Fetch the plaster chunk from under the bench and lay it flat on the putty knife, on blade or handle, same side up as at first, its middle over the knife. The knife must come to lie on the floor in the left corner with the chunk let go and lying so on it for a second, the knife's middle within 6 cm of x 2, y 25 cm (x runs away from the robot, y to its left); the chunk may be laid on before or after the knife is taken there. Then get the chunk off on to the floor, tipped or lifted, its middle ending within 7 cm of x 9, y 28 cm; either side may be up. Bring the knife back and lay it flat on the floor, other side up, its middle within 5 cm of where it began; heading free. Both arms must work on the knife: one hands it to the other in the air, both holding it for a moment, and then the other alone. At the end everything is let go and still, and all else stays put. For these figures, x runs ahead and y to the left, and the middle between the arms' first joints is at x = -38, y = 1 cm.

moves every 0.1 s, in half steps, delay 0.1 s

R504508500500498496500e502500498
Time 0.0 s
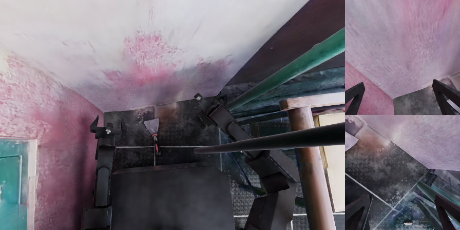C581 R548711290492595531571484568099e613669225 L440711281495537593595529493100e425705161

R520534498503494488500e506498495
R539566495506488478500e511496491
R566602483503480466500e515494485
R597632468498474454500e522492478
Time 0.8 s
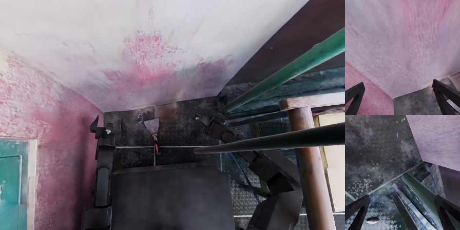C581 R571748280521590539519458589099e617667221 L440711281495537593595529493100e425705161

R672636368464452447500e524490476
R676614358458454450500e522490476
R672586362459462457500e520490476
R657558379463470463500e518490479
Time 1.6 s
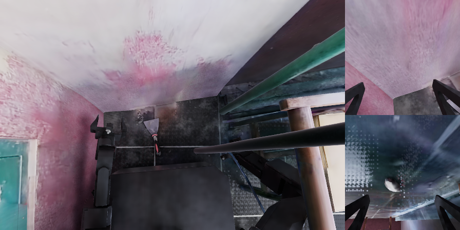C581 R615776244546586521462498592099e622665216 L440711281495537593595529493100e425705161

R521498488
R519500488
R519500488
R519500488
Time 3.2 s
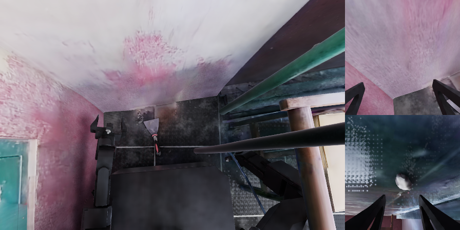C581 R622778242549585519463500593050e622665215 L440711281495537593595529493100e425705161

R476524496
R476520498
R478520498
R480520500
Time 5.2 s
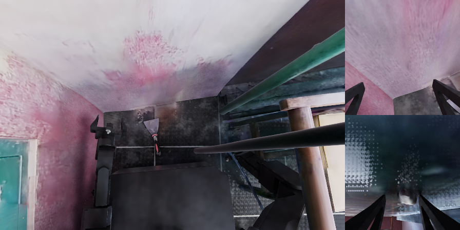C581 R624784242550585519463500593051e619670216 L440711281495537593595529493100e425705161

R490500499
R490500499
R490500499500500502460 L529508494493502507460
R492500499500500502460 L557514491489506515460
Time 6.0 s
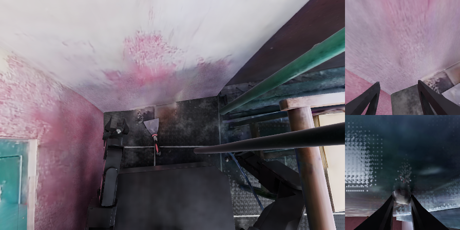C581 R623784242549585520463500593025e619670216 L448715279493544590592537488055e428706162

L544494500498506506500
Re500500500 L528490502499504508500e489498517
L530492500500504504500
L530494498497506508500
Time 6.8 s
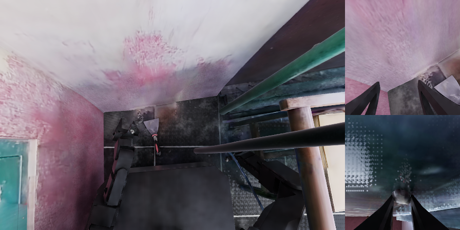C581 R623784242549585520463500593025e619670216 L458717277493549587588544483055e427706166

R498498500 L526496502498504504500
Re502498500 L520496504500504504500e488496519
R498494500 L518498499500504506500
R502494500e504494498 L512502499498504506500e485496517
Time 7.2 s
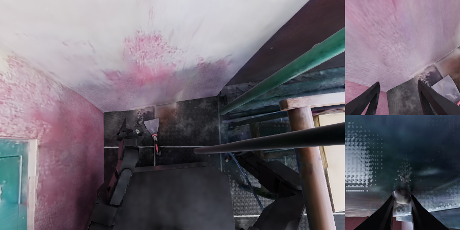C581 R622783242549585520462500593025e619669215 L462717277493550587587545481055e427706169

R502490500 L520500502498504506500
R506488499 L524502500495504510500
R506490499e508490499 L520504500498502506500e497498518
R506490499 L526506500498504504500
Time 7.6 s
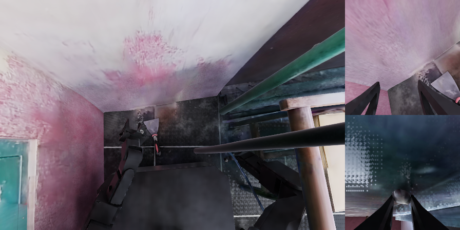C581 R622782242549585520462500592025e620669215 L466717276492551586585548479055e426706172

R504492498e506492499 L518506501496504506500e492496521
R504490500 L518508501495502508500
R506492500e506492500 L512506503498502506500e490496519
R504490502 L520512500496502506500
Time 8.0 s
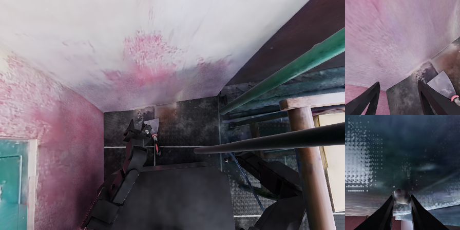C581 R622781241549585520462500592025e621668215 L470717276492553585584550477055e426706175

R506490502e506492500 L514510499496504506500e490496521
R506488502 L522510500496504506500
R506490504e506492500 L514506501498502506500e490494523
R504492504 L522508502498502506500
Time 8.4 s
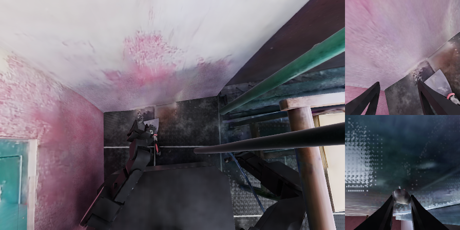C581 R622781241549585520462500592025e621668215 L473718275491555583582551475055e426705178

R503494506e504494500 L516508501498504506500e496496524
R506494504 L520510502496502506500
R506494504 L524508502495502508500
R506496504 L518506503
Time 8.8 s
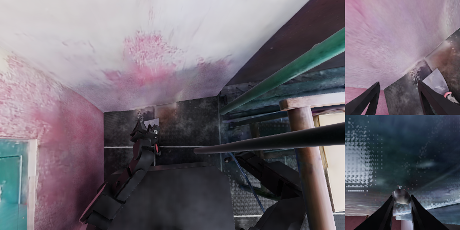C581 R622780241549585520462500592025e621667215 L476719275490556582579554473055e426705181

R506496504e502496502 L514504503e499498516
R504498504 L518502501
R504498500 L520504502500504504500
L518508501
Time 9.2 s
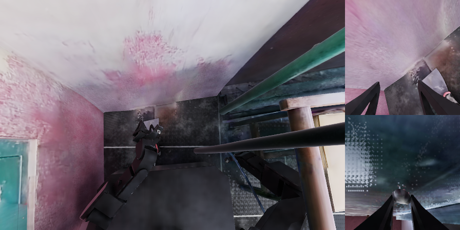C581 R622780241549585520462500593025e621667215 L479719275490556582579555472055e427705184

Re500498500 L514506501e502498518
L516502503498500502500
L516502505
L516506503498502504500
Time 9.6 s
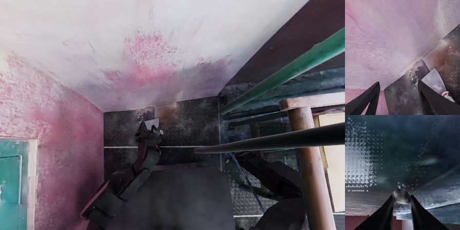C581 R622780241549585519462500593025e622667215 L481720275489557582578556471055e427705185

L520506500
L516500503
L510500505
L506502504
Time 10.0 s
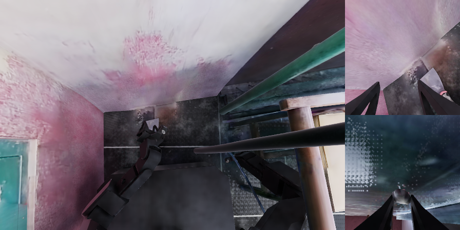C581 R622780241549585519462500593025e622667215 L482720275489558581578556470055e428705186

L506502502
L506502502
L506502502
L506500502
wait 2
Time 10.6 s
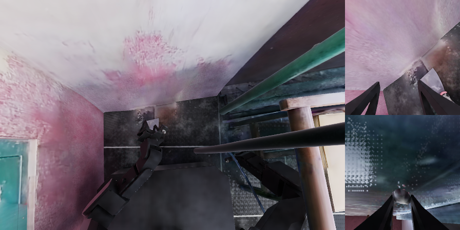C581 R622780241549585520462500593025e622667215 L483720275490558581577556470055e429705187

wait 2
R477494506495516510490 L512500501502504500500
R477494506495516510490e501494506 L512500501e497496512
R465486529499520514490 L522500502502506500500
R454484524492530521490 L526496504504508500500
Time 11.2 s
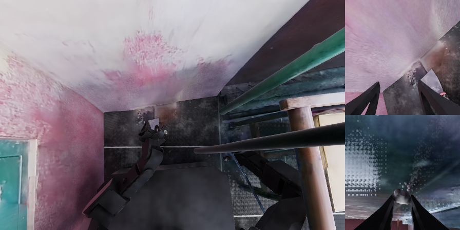C581 R619779240546588511472503596025e622666216 L485720275491557582576557469055e429705187

R443480531492534523490 L528500504504508498500
R439480535492536523490 L534500503506510499500
R441484533492536523490 L532500503506510499500
R439488531492536523490 L530498502504510498500
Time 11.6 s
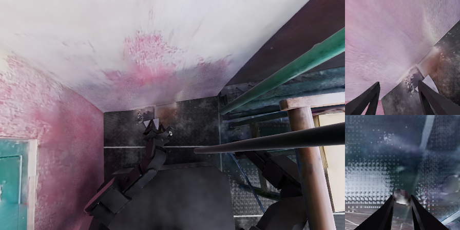C581 R609774244530595491500509600025e622664218 L492719276498553585574558466055e431705190

R435490529490536523490 L530500502504510498500
R435490529490536523490 L534498505506510499500
R437490531492538523490 L532500503504508498500
R440490527490538523490 L532498503504508498500
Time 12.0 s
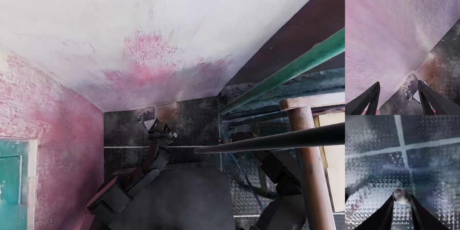C581 R598770248509597478525519595025e620664220 L498719277504550587572558463055e433705191

R440490525488536521490 L532498503506510500500
R438492527488536521490 L532498505506510500500
R436490527490536523490 L532500503504510498500
R438490525490538523490 L532500503506510499500
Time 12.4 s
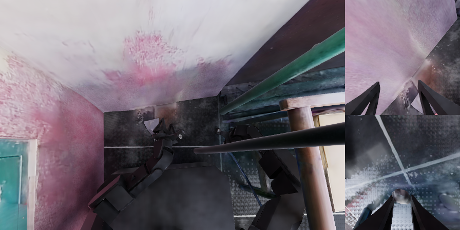C581 R587766252486594470545533583025e618666221 L505718278510546588570560461055e435705193

R440490523490538523490 L532500503506510499500
R438494519488536523490 L532502503504508500500
R437494515486536523490 L532498505504508500500
R437496513486536523490 L534496505506510499500
